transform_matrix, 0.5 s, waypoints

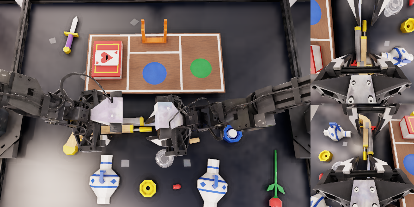R -16 18 20, -5 75 -66, 100 6 0, 36. L -3 131 17, 1 -34 -94, -100 -4 1, 60. Camera -131 -2 693, 27 1 -96, 0 -100 -1
right matrix: -0.042 0.998 -0.048 -0.016 0.661 0.064 0.747 0.018 0.749 0.000 -0.663 0.020; gripper: 0.036
left matrix: 0.040 -0.999 0.008 -0.003 -0.940 -0.040 -0.338 0.131 0.338 0.006 -0.941 0.017; gripper: 0.060

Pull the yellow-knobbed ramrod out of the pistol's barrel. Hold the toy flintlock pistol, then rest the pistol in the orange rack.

right matrix: -0.035 0.998 -0.045 -0.014 0.665 0.057 0.745 0.017 0.746 -0.004 -0.666 0.018; gripper: 0.031
left matrix: 0.040 -0.999 0.008 -0.004 -0.940 -0.040 -0.338 0.131 0.338 0.006 -0.941 0.018; gripper: 0.057
